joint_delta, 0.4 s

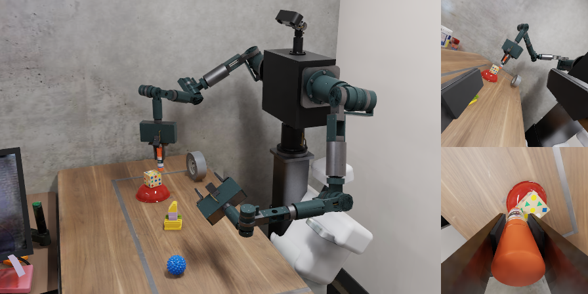R joints -31 85 48 -63 40 108 -25, 552 -168 189, 0 0 -100, 87 -50 0, 25. L joints -100 -70 94 -81 -119 83 56, 480 272 236, 10 -99 14, -82 -1 57, 80. Camera 944 1675 914, -32 -88 -34, -94 34 0

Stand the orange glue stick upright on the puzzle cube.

R527500516583491465444485 L500500500500500500500499
